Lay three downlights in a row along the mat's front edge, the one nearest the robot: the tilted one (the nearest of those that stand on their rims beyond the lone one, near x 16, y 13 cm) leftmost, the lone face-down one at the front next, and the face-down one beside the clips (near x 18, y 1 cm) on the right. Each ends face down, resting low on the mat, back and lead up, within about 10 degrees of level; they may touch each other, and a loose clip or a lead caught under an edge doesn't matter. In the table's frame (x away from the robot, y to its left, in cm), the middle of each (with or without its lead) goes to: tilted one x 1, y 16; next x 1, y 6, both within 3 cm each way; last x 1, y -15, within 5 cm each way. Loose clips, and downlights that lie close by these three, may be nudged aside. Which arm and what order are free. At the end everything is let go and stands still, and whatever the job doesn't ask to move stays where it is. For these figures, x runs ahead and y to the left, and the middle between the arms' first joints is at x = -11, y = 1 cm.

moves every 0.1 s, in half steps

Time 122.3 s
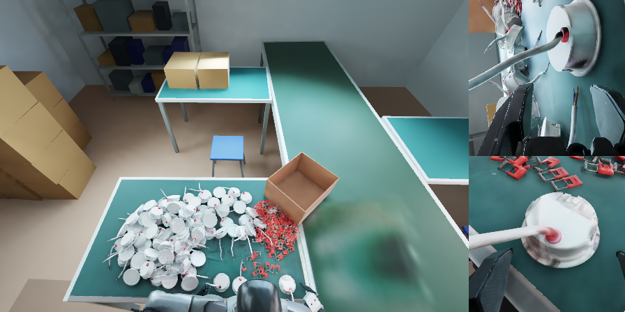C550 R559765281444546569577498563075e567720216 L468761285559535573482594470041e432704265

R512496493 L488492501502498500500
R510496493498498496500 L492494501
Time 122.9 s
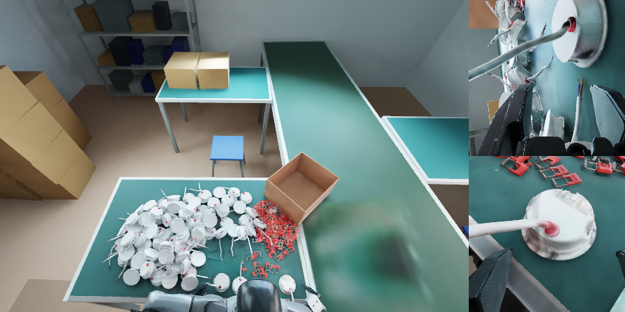C550 R561764280444547568576496565075e567719216 L466759286558534574482594470041e432702265

R510486493504492494500 L490484499
R508492497 L500492496
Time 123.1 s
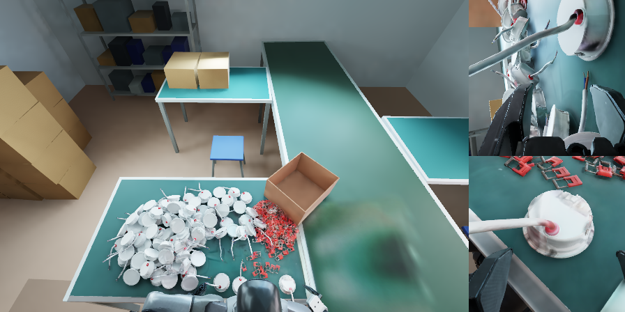C550 R561763279443547567574494567075e568718216 L465758286558534574482594471041e432700264

R504498498
R504500498
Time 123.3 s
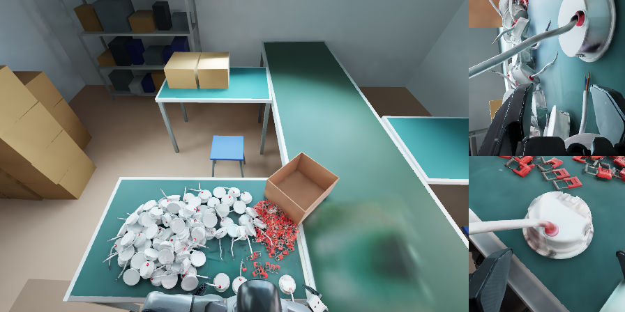C550 R561763279443547567574494567075e568718216 L465758286558534574482594471041e432700264

R504500498
R504500498
